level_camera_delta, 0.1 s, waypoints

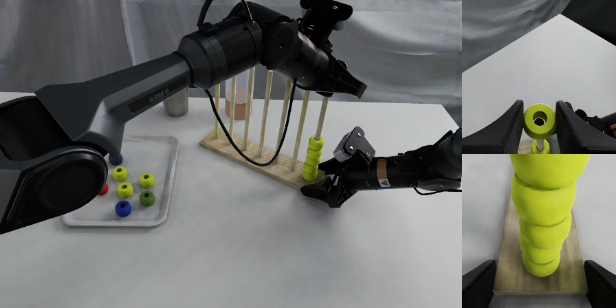R 183 501 485, -69 58 43, 54 2 84, 71. L 169 283 502, 60 57 56, 68 0 -73, 27. Camera 513, 1 67 74, 100 -2 0

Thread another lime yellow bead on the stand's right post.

R501500500500500500492 L501515501501501499485
